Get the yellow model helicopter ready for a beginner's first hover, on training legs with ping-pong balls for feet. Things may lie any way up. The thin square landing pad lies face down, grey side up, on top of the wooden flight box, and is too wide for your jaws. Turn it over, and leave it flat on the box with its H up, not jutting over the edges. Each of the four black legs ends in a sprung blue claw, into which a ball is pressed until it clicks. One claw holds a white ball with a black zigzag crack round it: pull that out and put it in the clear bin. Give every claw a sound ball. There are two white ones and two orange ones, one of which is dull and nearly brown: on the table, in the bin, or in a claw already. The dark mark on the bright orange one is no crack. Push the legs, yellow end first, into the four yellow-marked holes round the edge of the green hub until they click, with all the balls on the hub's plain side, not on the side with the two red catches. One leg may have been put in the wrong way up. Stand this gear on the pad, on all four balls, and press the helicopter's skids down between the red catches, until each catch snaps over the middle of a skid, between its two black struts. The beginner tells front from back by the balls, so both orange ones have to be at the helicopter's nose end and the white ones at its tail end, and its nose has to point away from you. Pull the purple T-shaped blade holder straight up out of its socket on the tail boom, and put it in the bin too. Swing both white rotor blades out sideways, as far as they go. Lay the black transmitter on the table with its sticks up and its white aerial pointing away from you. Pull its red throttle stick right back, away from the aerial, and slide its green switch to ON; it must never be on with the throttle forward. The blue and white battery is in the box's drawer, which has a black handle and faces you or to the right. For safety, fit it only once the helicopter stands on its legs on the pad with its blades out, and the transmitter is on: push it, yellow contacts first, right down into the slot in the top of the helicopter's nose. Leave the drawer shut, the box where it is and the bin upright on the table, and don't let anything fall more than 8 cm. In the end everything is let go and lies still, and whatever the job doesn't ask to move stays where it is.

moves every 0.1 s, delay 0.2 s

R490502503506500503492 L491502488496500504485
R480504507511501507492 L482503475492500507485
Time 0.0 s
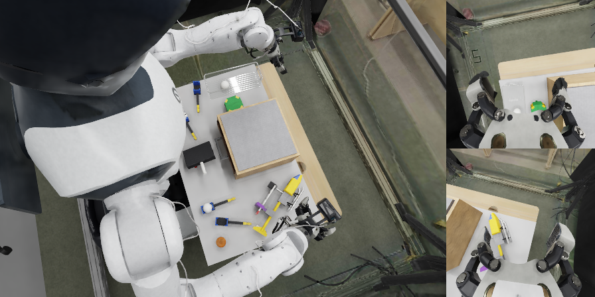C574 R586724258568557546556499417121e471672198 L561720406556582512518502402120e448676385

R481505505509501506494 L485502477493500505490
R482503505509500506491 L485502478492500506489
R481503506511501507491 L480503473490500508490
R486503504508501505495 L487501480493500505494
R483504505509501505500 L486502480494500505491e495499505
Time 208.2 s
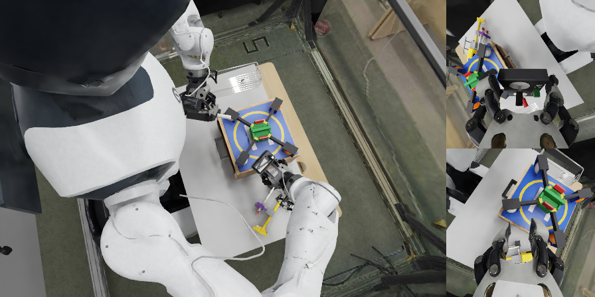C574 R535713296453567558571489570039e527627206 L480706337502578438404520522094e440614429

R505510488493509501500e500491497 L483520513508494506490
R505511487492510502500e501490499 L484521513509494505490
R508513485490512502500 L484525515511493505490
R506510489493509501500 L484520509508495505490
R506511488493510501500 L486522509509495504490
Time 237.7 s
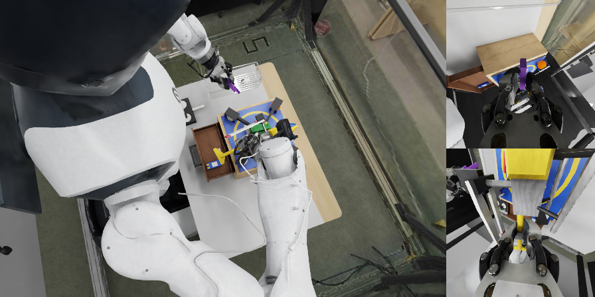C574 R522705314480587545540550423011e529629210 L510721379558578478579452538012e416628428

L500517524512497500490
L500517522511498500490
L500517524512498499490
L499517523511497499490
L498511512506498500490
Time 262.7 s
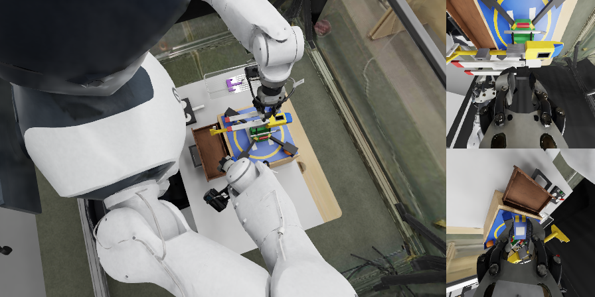C574 R508705292479592532423464553025e527589218 L537686330506597475597500522026e480623406

R525471491509486495490e476492468
R524472490509486496490e477497469
R524472490509486496490
R524474489509486495490
R523475489509486495490
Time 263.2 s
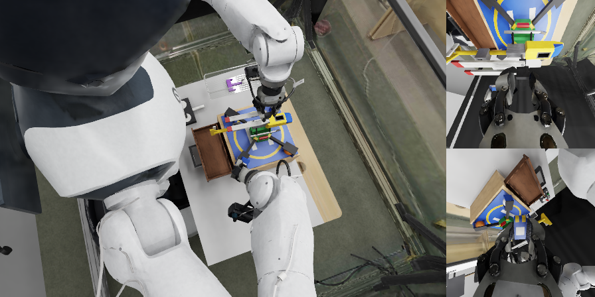C574 R517690287474588540410463522025e515583204 L537686330506597475597500522026e480623406

R521477489509486496490
R521479488509486496490
R520480487509486496490
R513489493505493498490
R506496499
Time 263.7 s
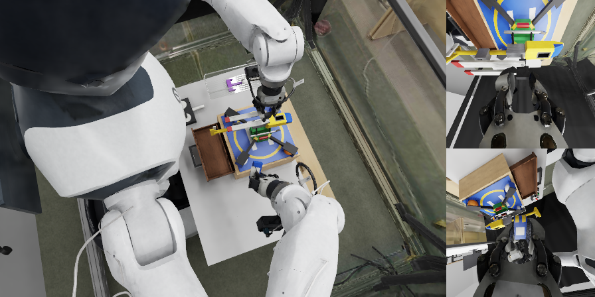C574 R526678281467582546406468489025e509585196 L537686330506597475597500522026e480623406

Re499504497
Re499504497
hold
hold
hold
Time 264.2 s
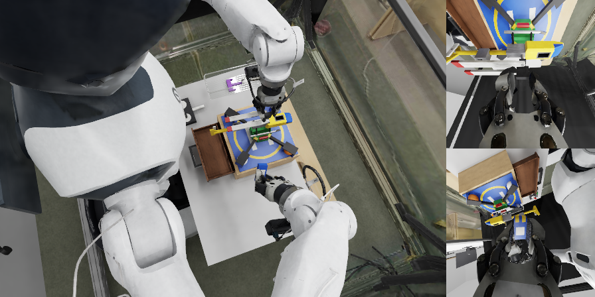C574 R528677281467582547406469488025e508587194 L537686330506597475597500522026e480623406

hold
L501503500
L501506500499501500490
L501507500
L500507501
L501508501
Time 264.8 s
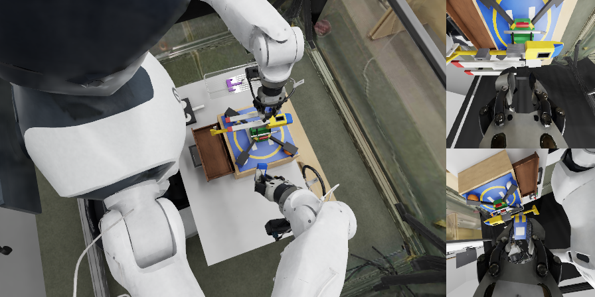C574 R528677281467582546406469488025e508587194 L537687330506596474598500522026e480624406

L500506500
L499506500
L500507499
L499508499
L499508499
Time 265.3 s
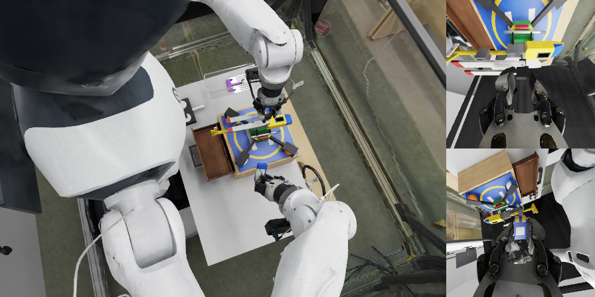C574 R528677281467582546406469488025e508587194 L538690330506596474598500522026e480625405

L499507499
L499508500
L499507500
L499506500
L499506499
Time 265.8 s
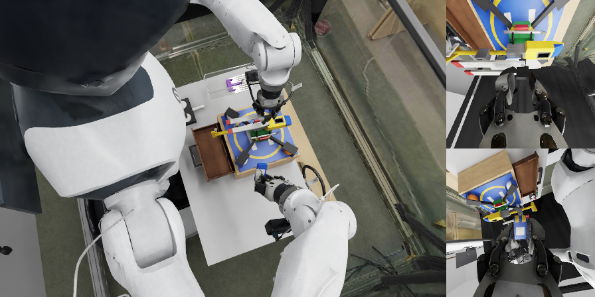C574 R528677281467582546406469488025e508587194 L538692330507596473598499522026e480626405

L499505499
L499504499
L499504499
L499504499
L499503500
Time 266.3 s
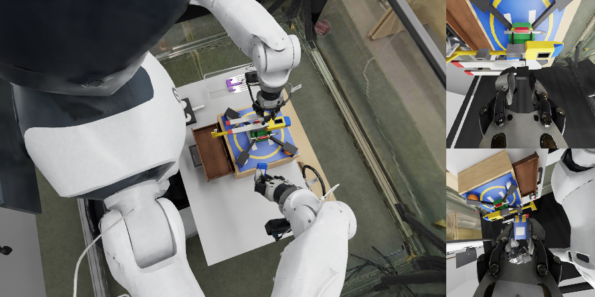C574 R528677281467582546406469488025e508587194 L538694330506596473598499522026e480627405

L499503500
L498503500e498506500
L498503500e498506500
L498503500
L500500500
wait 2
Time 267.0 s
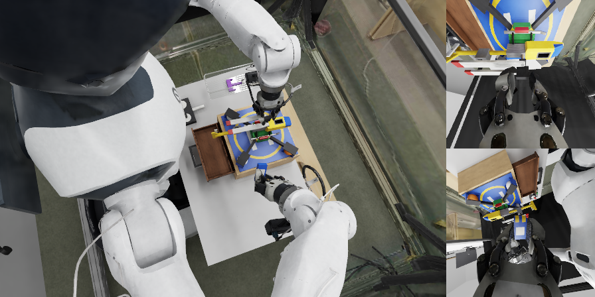C574 R528677281467582546406469488025e508587194 L538694330506596473598499522026e479628405

hold
hold
L500495500
L500489500
L500490499499494499490
L499494499499488498490
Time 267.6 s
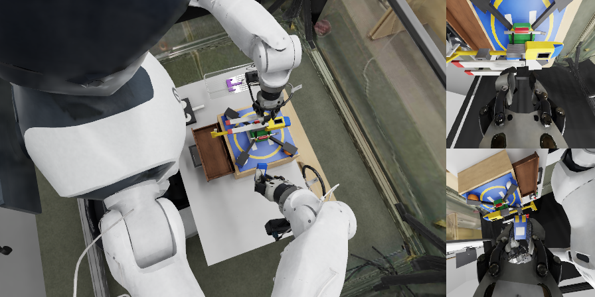C574 R528677281467582546406469488025e508587194 L537693331505596474598501522026e479628405

L498500500500492499490
L499504499
L501505499
L500503499
hold
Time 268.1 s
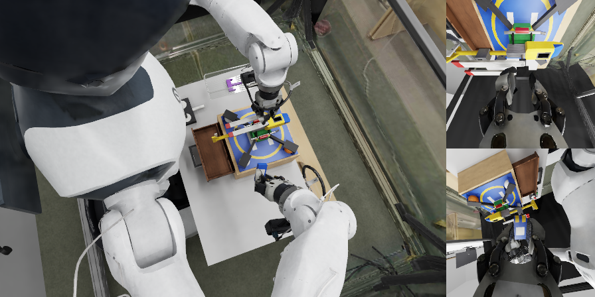C574 R528677281467582546406469488025e508587194 L537693330509596475595500532026e479628406

hold
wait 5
L501499499499500500519
L501499499499500500519
L500500500500500500516
hold
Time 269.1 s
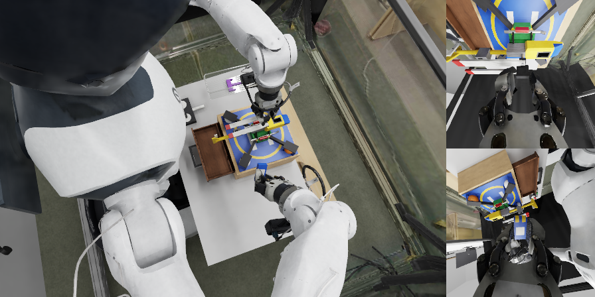C574 R528677281467582546406469488025e508587194 L537693330509596474595499532041e478628406

hold
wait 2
L498482506
L497464510
L498463507500506496496
L495474503500512494500
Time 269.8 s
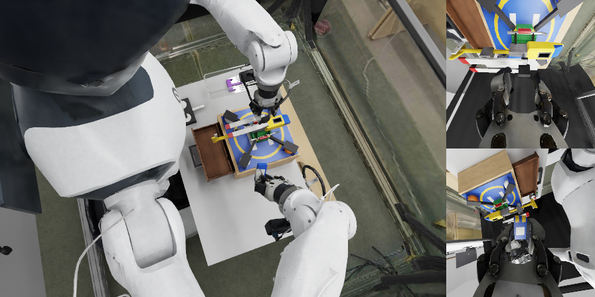C574 R528677281467582546406469488025e508587194 L536687332508596474595501533044e477627408

L491490500500515493494
L492498498500516492500
L490503496500517493500
L489504496500517494500
L489504496500517494494
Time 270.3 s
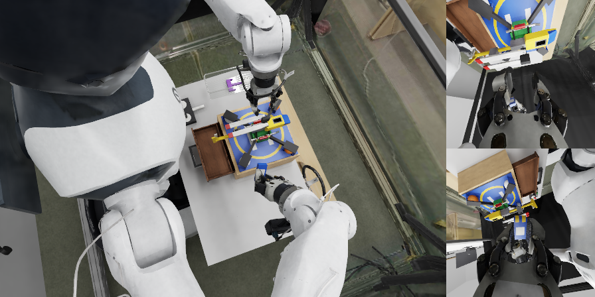C574 R528677281467582546406469488025e508587194 L533681333513595472599488506037e474623412

L490504496500516493494e493498506
L489504495500516493491e493497506
L489504497501517494494
L490503497500517494492
L490503496500516494495
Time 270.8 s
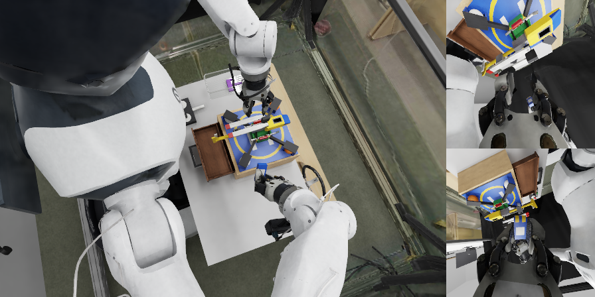C574 R528677281467582546406469488025e508587194 L528684331515594469594476476027e470624415

L489503495500516493493e494498505
L489503495499517493495e494491506
L489504498501517494492
L490503498501516494494
L490503497501517493500
